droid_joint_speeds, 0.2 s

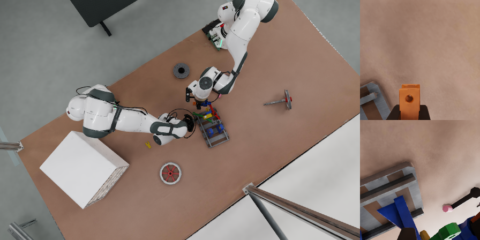R joints 7 26 37 -128 99 154 63, 386 -41 106, -1 79 -61, -87 29 39, 0. L joints -20 21 -39 -124 19 143 54, 303 35 116, 0 -6 -100, -81 58 -3, 18. Camera 547 -258 1466, -16 9 -98, 56 83 -1

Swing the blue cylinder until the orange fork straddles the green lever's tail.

[0.03, 0.03, 0.03, 0.02, 0.05, 0.04, -0.03, 1.00, 0.00, 0.00, 0.00, 0.00, 0.00, 0.00, 0.00, 1.00]
